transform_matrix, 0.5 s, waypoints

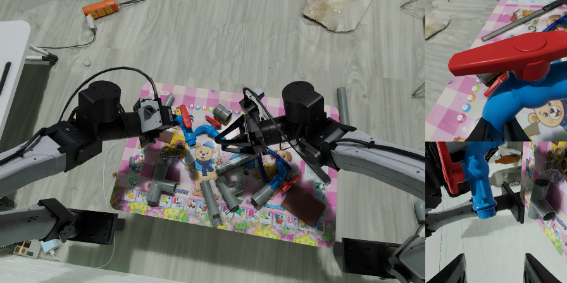R 219 21 157, -24 94 -24, -8 -26 -96, 46. L 272 144 130, 36 -77 -52, -93 -32 -18, 12. Camera 53 2 726, 28 8 -96, 10 -99 -5
right matrix: 0.967 -0.083 -0.241 0.219 0.212 -0.262 0.942 0.021 -0.142 -0.962 -0.235 0.157; gripper: 0.046
left matrix: 0.025 -0.931 0.363 0.272 -0.549 -0.317 -0.773 0.144 0.835 -0.180 -0.520 0.130; gripper: 0.012

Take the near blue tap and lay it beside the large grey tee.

right matrix: 0.981 0.125 -0.149 0.159 0.191 -0.765 0.615 0.000 -0.037 -0.631 -0.775 0.129; gripper: 0.047
left matrix: 0.036 -0.996 0.086 0.156 -0.983 -0.051 -0.177 0.262 0.181 -0.079 -0.980 0.098; gripper: 0.000
